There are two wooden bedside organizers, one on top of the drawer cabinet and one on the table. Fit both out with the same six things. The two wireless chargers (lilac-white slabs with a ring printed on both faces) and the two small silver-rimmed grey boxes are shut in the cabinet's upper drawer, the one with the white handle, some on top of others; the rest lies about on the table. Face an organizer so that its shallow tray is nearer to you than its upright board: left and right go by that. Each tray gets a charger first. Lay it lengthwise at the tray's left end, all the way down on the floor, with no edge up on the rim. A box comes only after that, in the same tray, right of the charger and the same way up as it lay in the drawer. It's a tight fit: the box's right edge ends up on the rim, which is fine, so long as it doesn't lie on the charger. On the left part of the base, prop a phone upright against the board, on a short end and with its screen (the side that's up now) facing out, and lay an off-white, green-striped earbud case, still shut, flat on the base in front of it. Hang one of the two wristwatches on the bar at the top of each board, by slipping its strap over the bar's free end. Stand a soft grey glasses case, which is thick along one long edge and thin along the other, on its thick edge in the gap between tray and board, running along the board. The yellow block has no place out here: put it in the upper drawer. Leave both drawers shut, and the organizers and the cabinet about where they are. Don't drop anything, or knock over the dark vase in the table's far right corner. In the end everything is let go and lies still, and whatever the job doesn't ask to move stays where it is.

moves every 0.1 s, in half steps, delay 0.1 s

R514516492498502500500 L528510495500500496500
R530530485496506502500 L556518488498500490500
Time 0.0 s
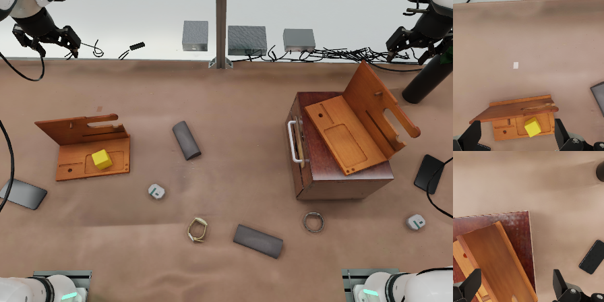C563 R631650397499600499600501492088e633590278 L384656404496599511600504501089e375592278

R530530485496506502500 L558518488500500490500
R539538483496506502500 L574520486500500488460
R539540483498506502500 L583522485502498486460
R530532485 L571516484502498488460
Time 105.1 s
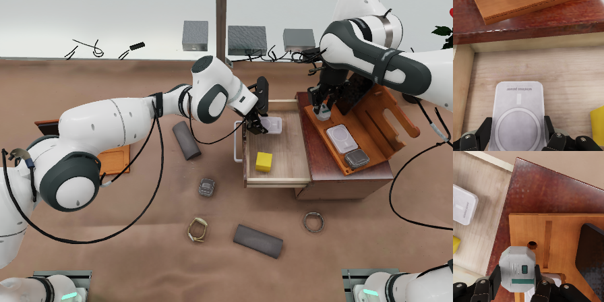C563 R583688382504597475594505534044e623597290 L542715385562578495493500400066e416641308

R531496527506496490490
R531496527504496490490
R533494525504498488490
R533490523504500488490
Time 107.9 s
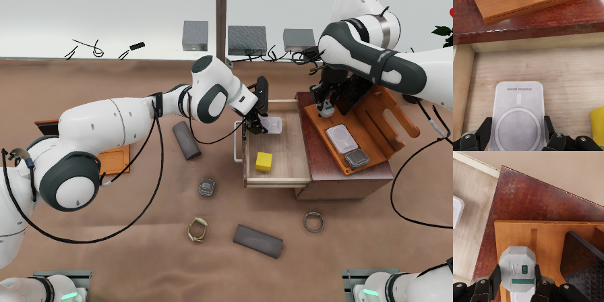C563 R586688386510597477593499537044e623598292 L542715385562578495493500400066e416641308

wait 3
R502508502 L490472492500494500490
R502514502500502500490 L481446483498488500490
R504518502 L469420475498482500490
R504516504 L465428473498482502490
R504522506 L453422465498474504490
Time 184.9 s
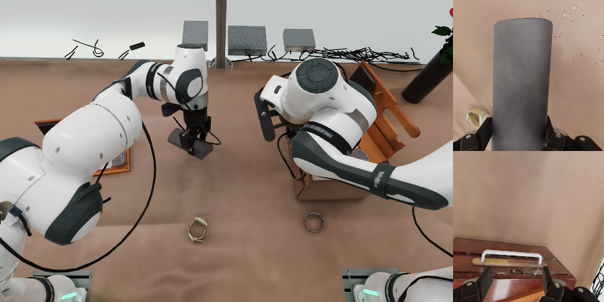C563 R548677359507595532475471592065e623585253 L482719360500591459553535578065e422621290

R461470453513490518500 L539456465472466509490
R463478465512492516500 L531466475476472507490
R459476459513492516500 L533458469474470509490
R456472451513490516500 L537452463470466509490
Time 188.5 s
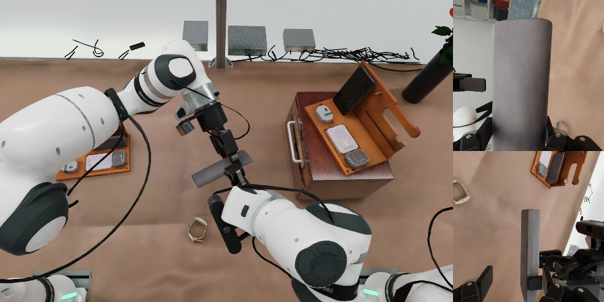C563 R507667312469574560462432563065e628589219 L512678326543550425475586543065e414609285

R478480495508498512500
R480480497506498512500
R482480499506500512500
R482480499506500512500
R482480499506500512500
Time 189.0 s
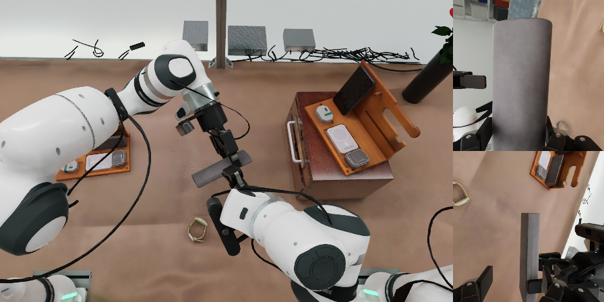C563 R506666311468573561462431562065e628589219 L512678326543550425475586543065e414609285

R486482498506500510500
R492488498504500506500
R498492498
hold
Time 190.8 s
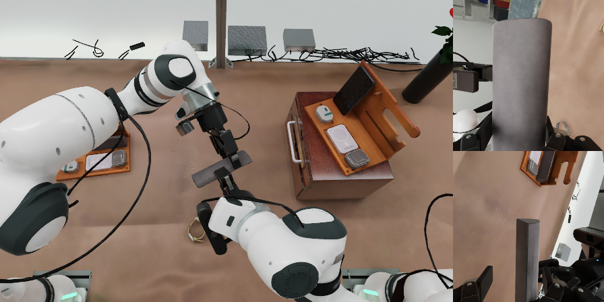C563 R501674316468565569465425555065e616593216 L512678326543550425475587543065e414609285

R467502519
R468500513
R466500511496498504500
R466498509496496504500
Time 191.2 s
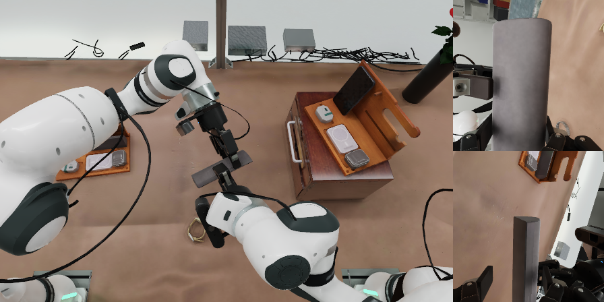C563 R500676319469565570465424555065e612593217 L512678326543550425475587543065e414609285

R466498507494496504500
R466498507494496506500
R468496505494498506500
R468492501494498506500
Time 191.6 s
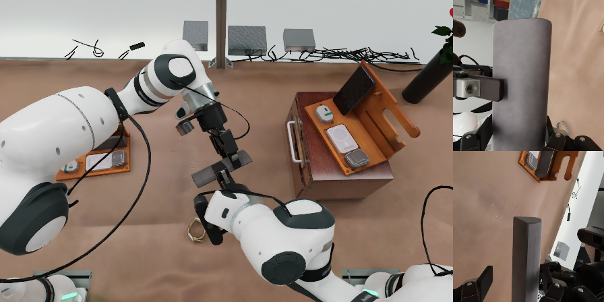C563 R499678321469564570464424554065e609594218 L512678326543550425475587543065e414609285

R470488497494498506500
R470484495494496506500
R470484495494496506500
R472484495494496506460
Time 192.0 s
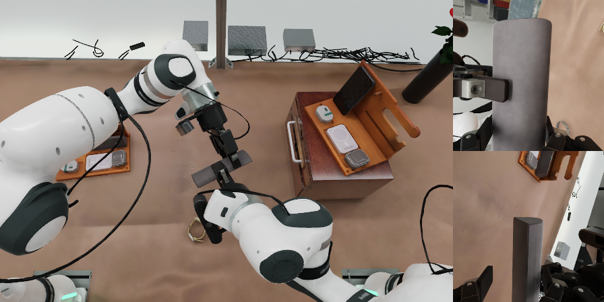C563 R499679322469564570464424554065e608594218 L512678326543550425475587543065e414609285

R476488495494498504460
R482494497494498502460
R492500500494500500460
R498506498496500500471
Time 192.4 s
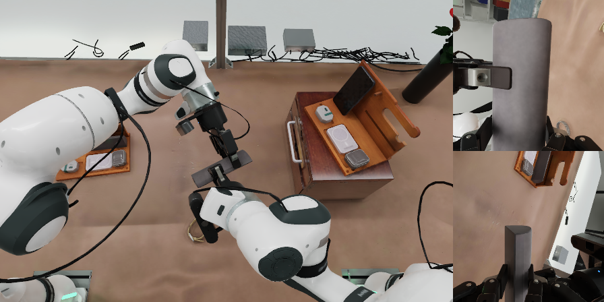C563 R495676322467565569466424555024e608593221 L511678326543550425475587543065e414609285

R502506496498500498475 L504502500
R504506496500500498476 L506502498
R504504496500500498476 L506500498
R504504496 L506500498
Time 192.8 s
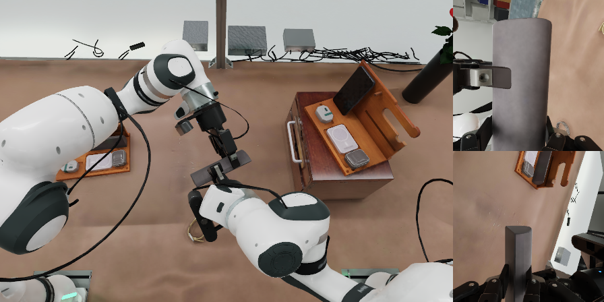C563 R495676322466565568466424556024e609592222 L511678326543550425475587543065e414610285

R504504496 L506500500
R504504496 L506500500
R504502496 L506500500
R502502496 L504498500
R502502496 L504498500
L504498500
L504498500
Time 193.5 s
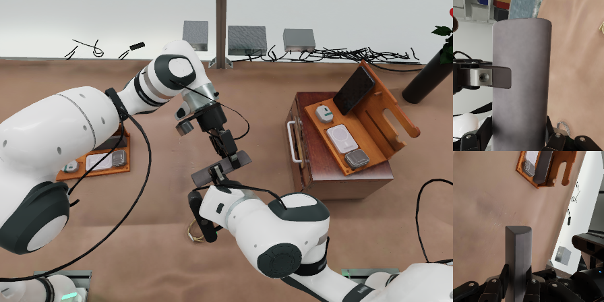C563 R495677322467566568466425556024e609592222 L511678326543550424476587543065e414610285

L504498502
L502498502
L502496502
L502496502
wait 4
L502498500500498502524
L500498500500498502524
L500498500500498500524
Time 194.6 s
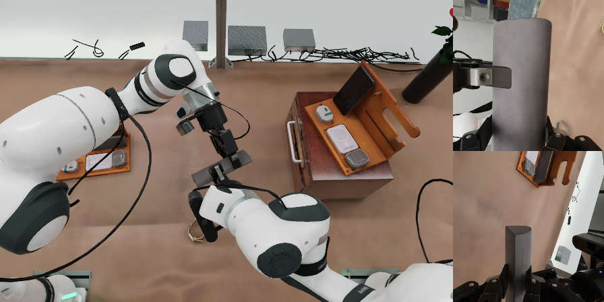C563 R496677321467566568465425556024e609592222 L512678326543550425474586543073e414610285

L498500498500500500516
R500496508 L490508496498502498505
R502492512 L486512496
R502492512 L486512498
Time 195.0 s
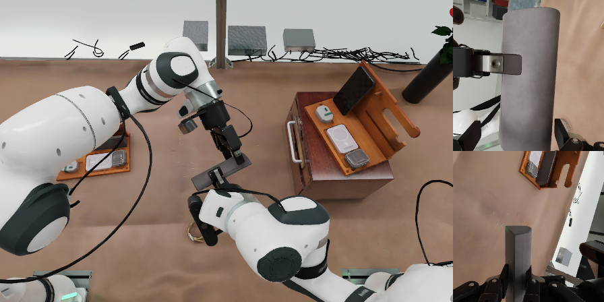C563 R495678320467566567464425556024e609592222 L513676326543551426474586544089e414610285

R500492512 L486512498
R500494510 L488508498
R498496506 L490504500
R498496502 L494498500
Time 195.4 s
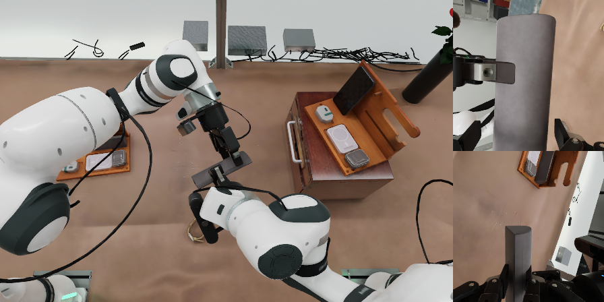C563 R496677321467566568465425556024e609592222 L512678326543550425474586543089e414610285

L496496500
L498494498
L500494496
L492484512
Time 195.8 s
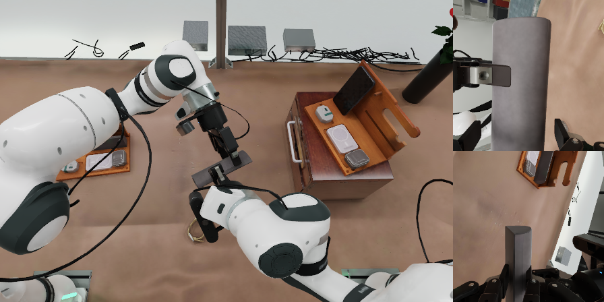C563 R496677321467566568465425556024e609592222 L512679326543550425475586543089e414610285

L483474527
R504498486 L470462551
R511498474 L464452569
R513498472 L470460563
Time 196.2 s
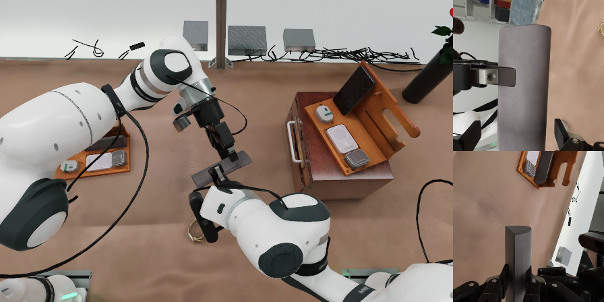C563 R495677321466566567466425556024e609592222 L509675329544549425476587543089e413610287

R529502465502504498490 L470478569508510504500
R543506463502506498490 L472498573516520506500
R567506470500518498490 L474526571524532509500
R589502481498528500490 L474550571532542509500
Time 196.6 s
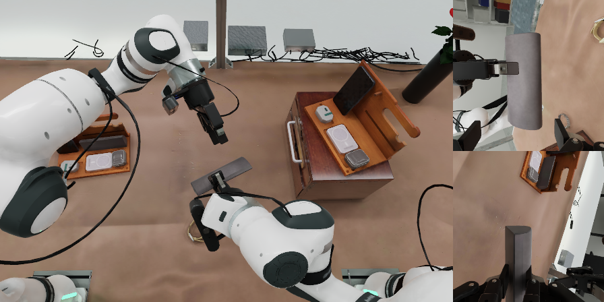C563 R496677316465567566466426558024e612592220 L502667338543550424480587546089e411612291

R602494497498536500490 L472570557536548507500
R608490509500538502490 L473582543538550507500
R609486519500538502490 L473584521538552507500
R611488523498538502490 L472580507538552505500
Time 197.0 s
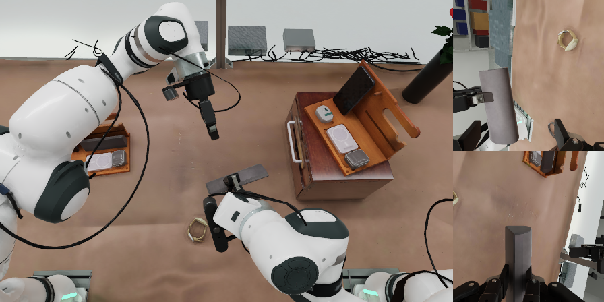C563 R509677315476570567477429566024e619592216 L497675345524563426493577563089e415622298

R611488527498540502490 L474574489540550505500
R609488527498540502490 L477568477540550505500
R607490527496538502490 L481566469540548505500
R605490527496538502490 L479560463540546503500
